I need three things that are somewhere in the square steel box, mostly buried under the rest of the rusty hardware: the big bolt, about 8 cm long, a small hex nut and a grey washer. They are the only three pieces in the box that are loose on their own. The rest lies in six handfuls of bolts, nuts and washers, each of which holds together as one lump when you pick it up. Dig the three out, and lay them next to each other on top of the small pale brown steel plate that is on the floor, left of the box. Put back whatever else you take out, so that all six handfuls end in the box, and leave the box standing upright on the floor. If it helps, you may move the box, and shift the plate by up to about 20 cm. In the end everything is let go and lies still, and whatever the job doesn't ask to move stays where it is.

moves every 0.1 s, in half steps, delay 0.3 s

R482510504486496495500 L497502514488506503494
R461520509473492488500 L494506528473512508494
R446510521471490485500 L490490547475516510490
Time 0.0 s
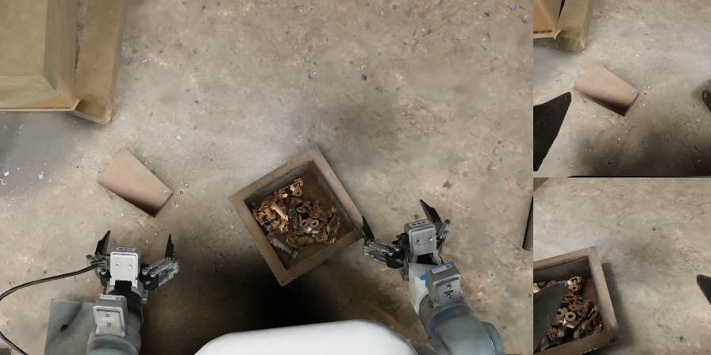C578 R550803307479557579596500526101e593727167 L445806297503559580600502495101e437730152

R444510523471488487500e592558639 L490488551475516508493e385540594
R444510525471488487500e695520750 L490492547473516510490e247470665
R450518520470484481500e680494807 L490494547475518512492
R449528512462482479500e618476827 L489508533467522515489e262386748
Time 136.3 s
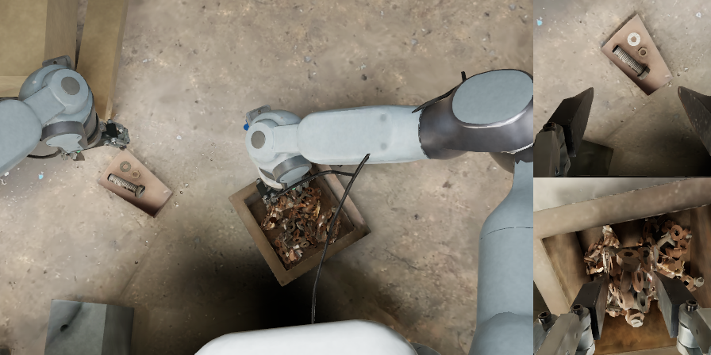C578 R507837315506599489592498540038e573706311 L427811331499600501597500526069e382686269

R496516504
R494516501
R496516502
R498512502
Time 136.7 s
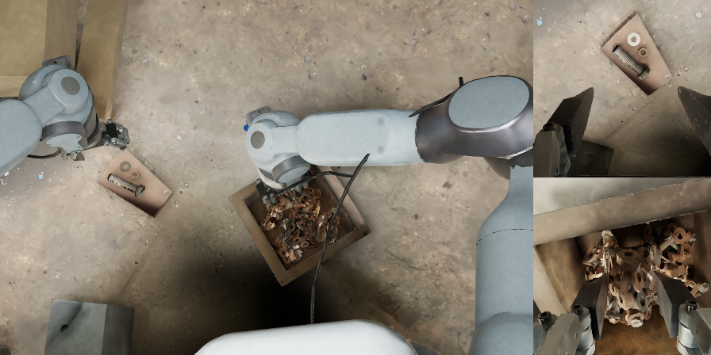C578 R506840315507599489592498540038e572709310 L427811331499600501597500526069e382686269

R498512500
R498516498
R498516498
R500516500
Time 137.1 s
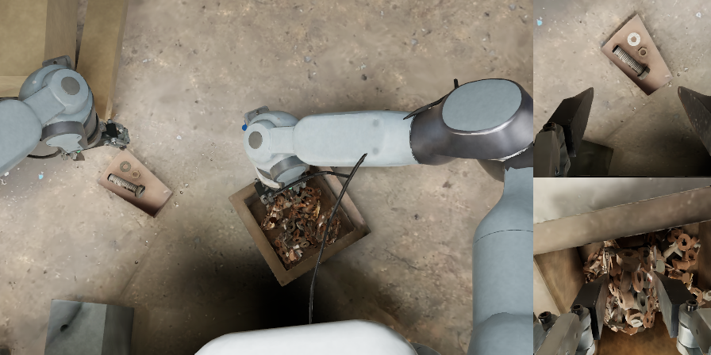C578 R506842316506599489592498540038e571710310 L427811331499600501597500526069e382686269

R500516500
R500516498
R498516496
R498516498
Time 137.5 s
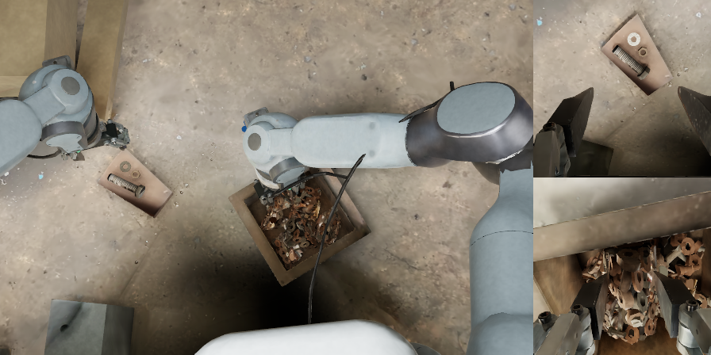C578 R506845316506599489592499540038e569712310 L427811331499600501597500526069e382686269

R500518496
R505524490
R500500500
hold
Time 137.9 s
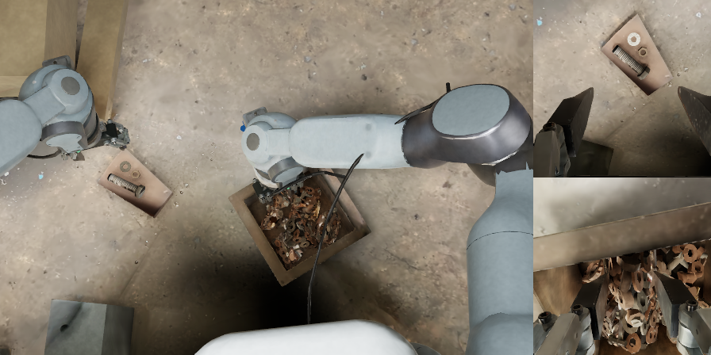C578 R505847318506599490592498540038e568713309 L427811331499600501597500526069e382686269

hold
hold
hold
R500500498502500500514
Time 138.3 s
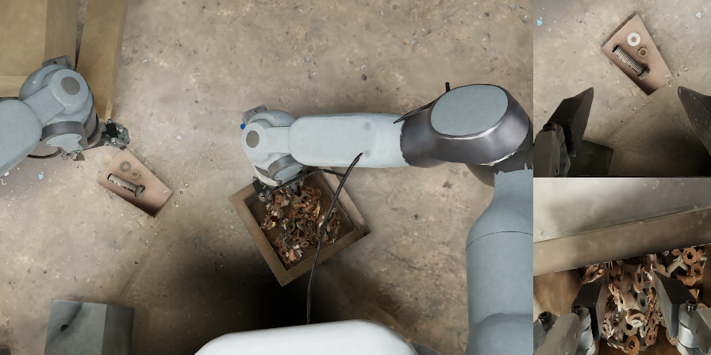C578 R505847317506599489592499540038e568713309 L427811331499600501597500526069e382686269

R500500500502500500514
R502500500500500500512
R502498502
R498470504
R495444506
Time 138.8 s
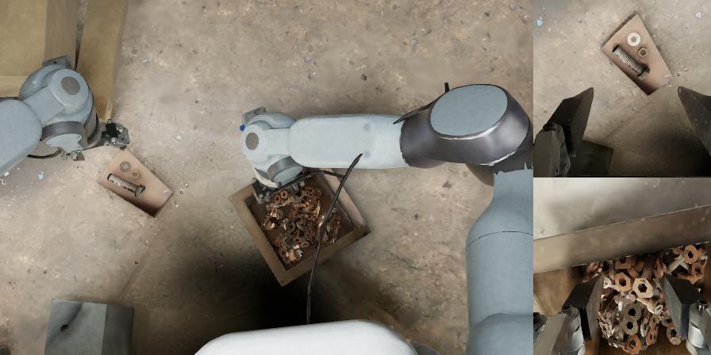C578 R505847317507599489592498540050e568712310 L427811331499600501597500526069e382686269

R503416510
R520400506
R542422500504498502507
R551452490504498504507e575468490
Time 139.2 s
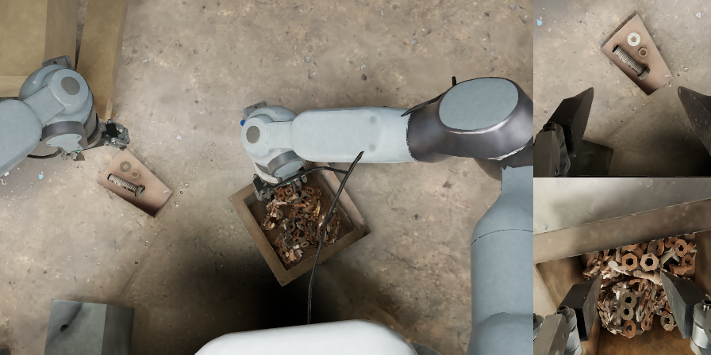C578 R506837318507599489592498540050e573707311 L427811331499600501597500526069e382686269

R562468479502498502505e576476482
R539476487
R537476489502500502505
R553476487502500502505
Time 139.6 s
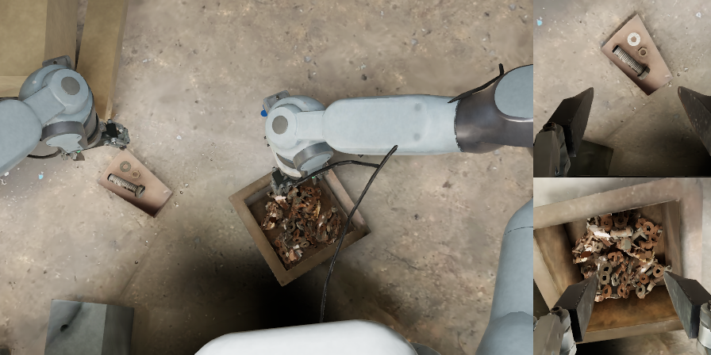C578 R515826317506599491592499540056e584699311 L427811331499600501597500526069e382686269

R569474486
R541480488
R541480488502498500505e535464489
R553476487504498502505e544456482
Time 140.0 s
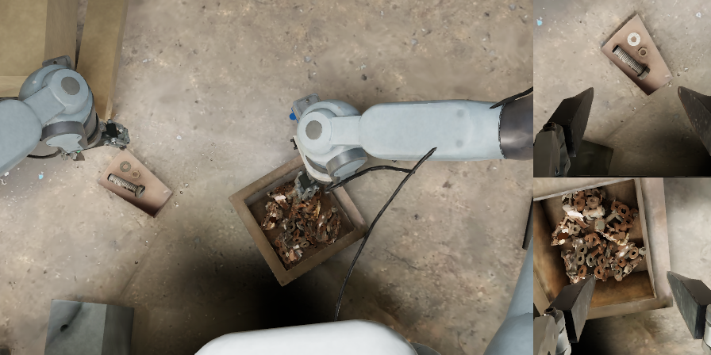C578 R527821315505600492592499539061e597693307 L427811331499600501597500526069e382686269

R563476487
R545480488
R533484489502500500500
R529486492
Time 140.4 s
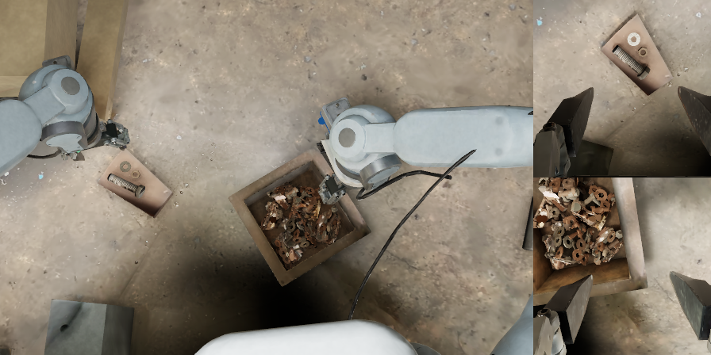C578 R536817313504600493592499540065e604688303 L427811331499600501597500526069e382686269

R525488492e515470491
R518490496e506468499
R518490500
R516494497
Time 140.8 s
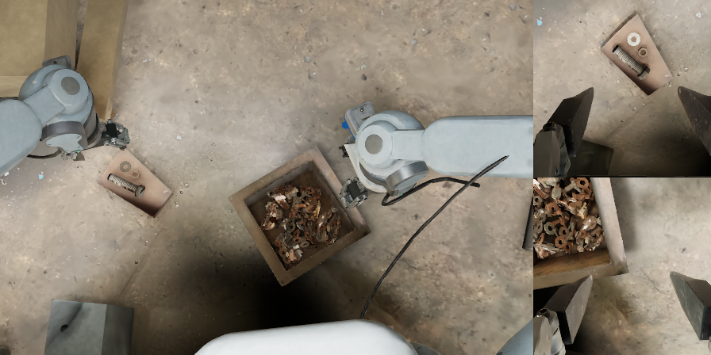C578 R544814310504600494592499540066e612684299 L427811331499600501597500526069e382686269

R514494497
R512494497502500502500e502474500
R512492497e500470502
R512494501
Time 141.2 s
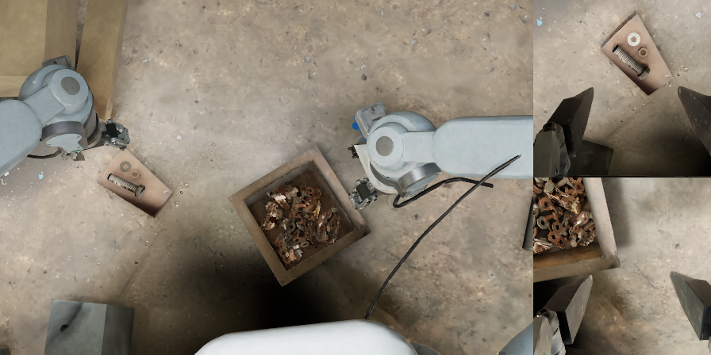C578 R547813310504600494592499540066e613679298 L427811331499600501597500526069e382686269

R504498500
hold
hold
hold
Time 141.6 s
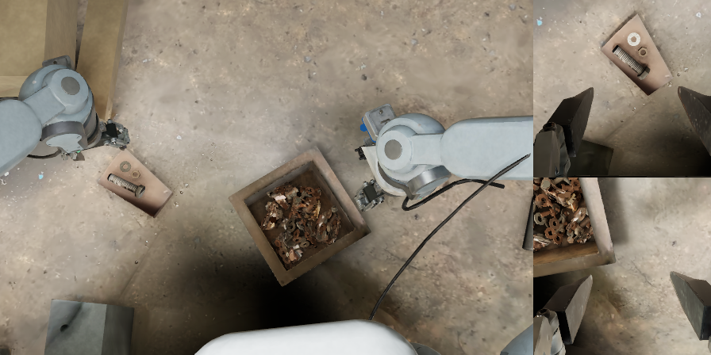C578 R549812309503600495592499540066e613676298 L427811331499600501597500526069e382686269

hold
hold
hold
hold
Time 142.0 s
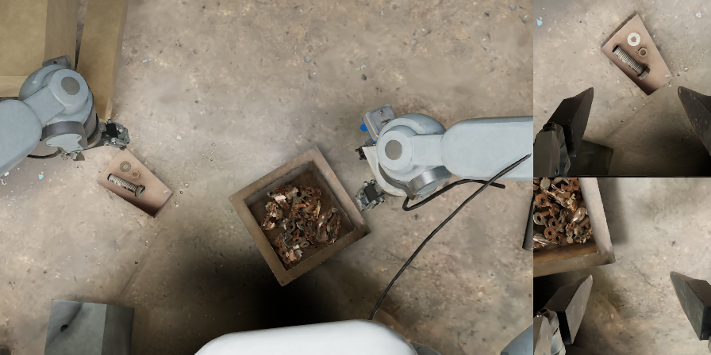C578 R549812309503600495592499540066e614676298 L427811331499600501597500526069e382686269

hold
hold
hold
hold
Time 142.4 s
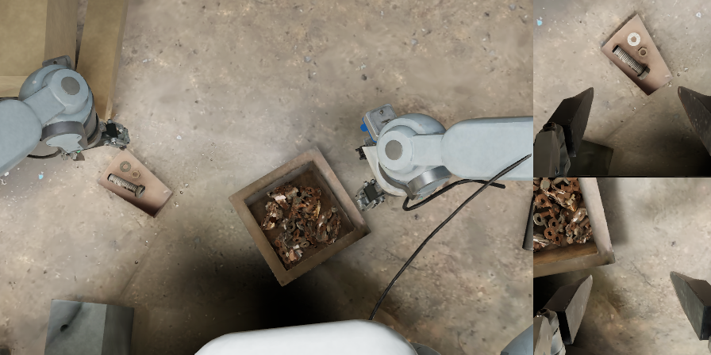C578 R549812310503600495592499540066e614676298 L427811331499600501597500526069e382686269

hold
hold
hold
hold
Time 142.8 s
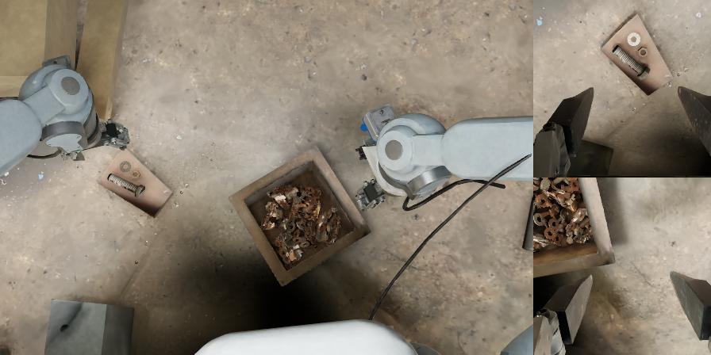C578 R549812310503600495592499540066e614676298 L427811331499600501597500526069e382686269

done
